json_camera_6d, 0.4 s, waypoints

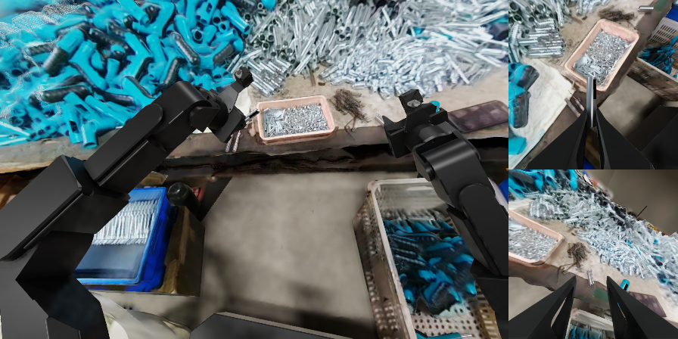R 316 -122 532, -4 -64 77, 84 -44 -33, 46. L -33 -108 564, 47 2 88, 64 68 -35, 13. Camera 1149, -8 -50 -86
{"right": {"position": [0.316, -0.122, 0.532], "rotation": [-0.548, -0.629, -0.552, 0.836, -0.440, -0.328], "gripper": 0.046}, "left": {"position": [-0.033, -0.108, 0.564], "rotation": [0.612, -0.729, -0.308, 0.638, 0.685, -0.352], "gripper": 0.013}}

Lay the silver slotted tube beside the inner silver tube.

{"right": {"position": [0.385, -0.141, 0.560], "rotation": [-0.194, -0.850, -0.489, 0.957, -0.054, -0.286], "gripper": 0.047}, "left": {"position": [-0.072, -0.103, 0.586], "rotation": [0.392, -0.906, -0.161, 0.861, 0.423, -0.283], "gripper": 0.000}}
